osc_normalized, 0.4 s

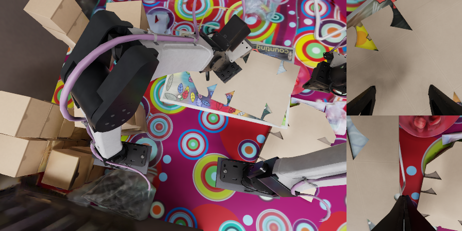R 333 -396 243, 9 10 -99, -26 -96 -13, 0. L 373 -112 246, 37 -41 -83, -74 -68 1, 63. Camera 62 2 756, 19 10 -98, 16 -98 -8

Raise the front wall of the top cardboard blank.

[-0.002, -0.002, 0.001, 0.000, 0.000, 0.000, 1.00, 0.001, 0.000, -0.004, -0.003, 0.002, 0.002, -0.41]
